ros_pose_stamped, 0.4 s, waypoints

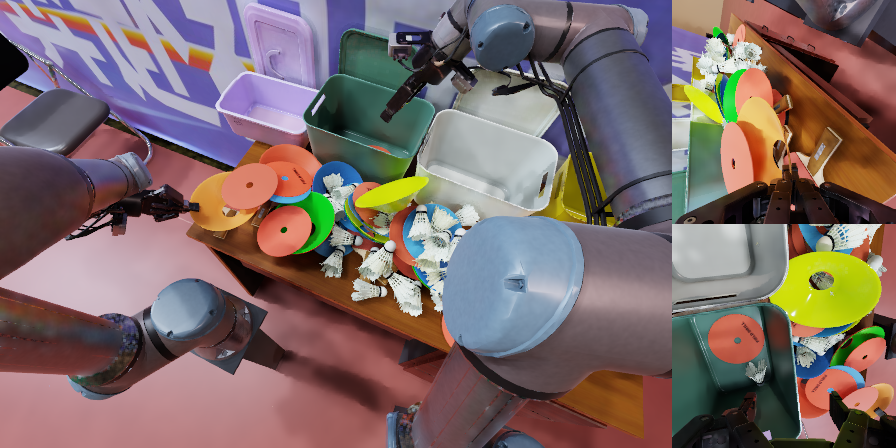R 556 117 297, -18 41 -90, -96 14 25, 76. L 216 500 113, 50 -68 -54, -36 41 -84, 2. Camera -13 8 804, 43 18 -88, 41 -91 1
right_pose: {position: {x: 0.5557, y: 0.1166, z: 0.2969}, orientation: {x: -0.619, y: 0.751, z: 0.219, w: 0.064}}
right_gripper: {position: 0.0757}
left_pose: {position: {x: 0.2158, y: 0.5001, z: 0.1135}, orientation: {x: -0.293, y: 0.828, z: -0.458, w: 0.140}}
left_gripper: {position: 0.0019}

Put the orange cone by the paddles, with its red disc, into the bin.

right_pose: {position: {x: 0.4517, y: -0.0178, z: 0.3069}, orientation: {x: -0.506, y: 0.843, z: 0.167, w: 0.067}}
right_gripper: {position: 0.0758}
left_pose: {position: {x: 0.2234, y: 0.5200, z: 0.1635}, orientation: {x: -0.256, y: 0.702, z: -0.631, w: 0.208}}
left_gripper: {position: 0.0000}
